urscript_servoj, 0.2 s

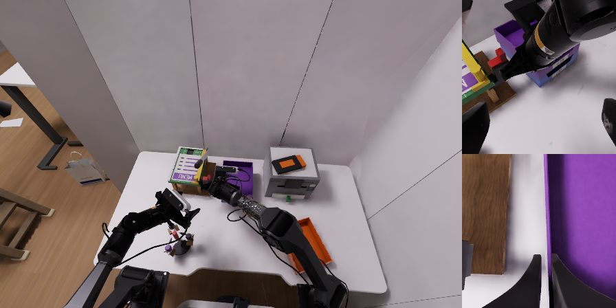R joints 53 139 -115 -31 56 66, 401 83 87, 50 3 -86, 2 -100 -2, 6. L joints -5 49 -29 -56 35 72, 238 179 249, 65 -53 -55, -64 -77 0, 90. Camera -99 12 972, 62 4 -79, 8 -100 2
servoj([0.9279, 2.4263, -2.0091, -0.5428, 0.9812, 1.1518]) # right
rq_move(240) # right
servoj([-0.0840, 0.8584, -0.4984, -0.9818, 0.6055, 1.2522]) # left
rq_move(26) # left

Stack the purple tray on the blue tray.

servoj([0.9282, 2.4292, -2.0059, -0.5525, 0.9862, 1.1625]) # right
rq_move(209) # right
